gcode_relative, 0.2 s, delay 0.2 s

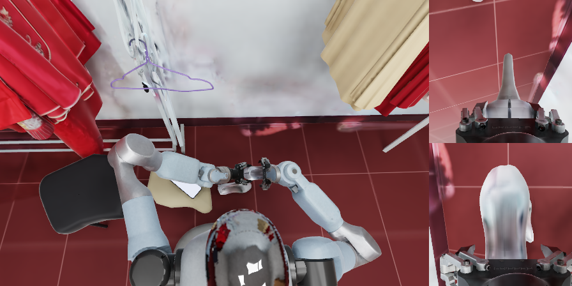R 377 -180 468, 28 19 -94, -96 2 -28, 103. L 381 -152 463, 18 -76 -62, 95 -3 31, 63. Camera 52 47 1631, 39 -1 -92, -3 -100 0

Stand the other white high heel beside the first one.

T1 G91 G1 X-5.7 Y-7.1 Z18.1 A1.1 B-1.0 C-1.0 S103.6
T2 G91 G1 X1.6 Y-2.5 Z1.6 A1.2 B-0.3 C-0.9 S22.7
